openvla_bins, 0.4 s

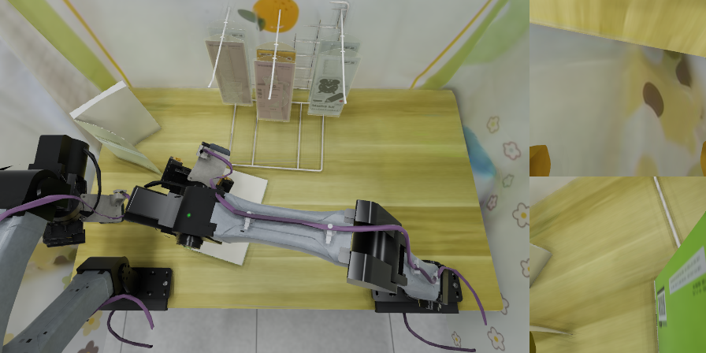R -139 -13 638, -9 -51 85, 88 35 31, 80. L -400 80 611, -46 24 86, 14 97 -20, 69. Camera 749, -2 -34 -94

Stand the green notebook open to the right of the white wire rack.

129 129 129 128 128 129 218 128 128 128 128 128 128 192
